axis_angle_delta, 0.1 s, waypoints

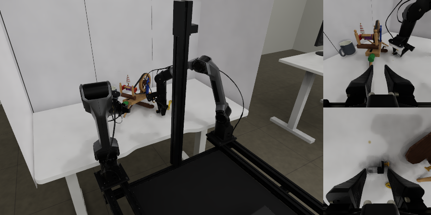R 307 -103 18, 1 -2 -100, 98 -18 1, 53. L 280 138 126, 63 -68 -38, -73 -68 -1, 29. Camera -711 420 705, 77 -40 -50, -46 -89 0

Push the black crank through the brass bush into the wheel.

right position: -0.1 -0.1 -0.3; rotation: 0.46 -0.69 -0.57 0.3; gripper: 5.4
left position: 0.0 0.0 0.0; rotation: 0.72 -0.23 -0.65 0.7; gripper: 3.0
